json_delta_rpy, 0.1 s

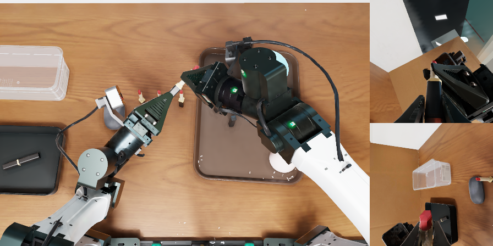R 333 36 312, 51 75 -43, -7 -45 -89, 9. L 298 77 294, 67 -68 30, -47 -7 88, 14. Camera 26 42 908, 34 0 -94, 0 -100 0

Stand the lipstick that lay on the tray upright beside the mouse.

{"right": {"grip": 0.02}, "left": {"position": {"x": 0.5, "y": -0.1, "z": 0.0}, "rotation": {"roll": 7.3, "pitch": -8.0, "yaw": 2.9}, "grip": 0.00}}
